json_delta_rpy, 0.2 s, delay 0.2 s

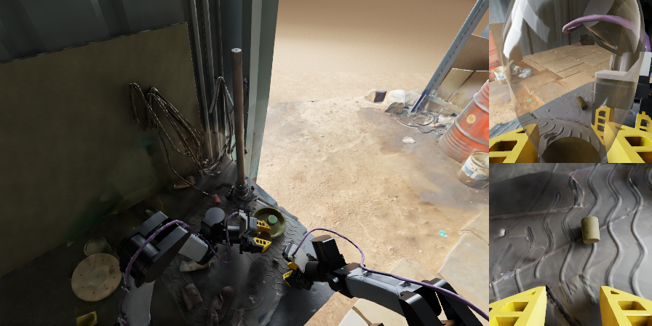R 220 -124 20, 25 63 -73, 89 -45 -8, 33. L 288 -45 127, 2 -100 -5, -100 -2 -1, 40. Camera -95 25 867, 69 2 -73, 4 -100 2

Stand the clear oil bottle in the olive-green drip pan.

{"right": {"position": {"x": 0.1, "y": -1.0, "z": -1.0}, "rotation": {"roll": -0.1, "pitch": 0.2, "yaw": 0.0}, "grip": 0.35}, "left": {"position": {"x": -0.3, "y": -0.3, "z": -0.1}, "rotation": {"roll": 0.1, "pitch": -0.1, "yaw": 0.1}, "grip": 0.21}}
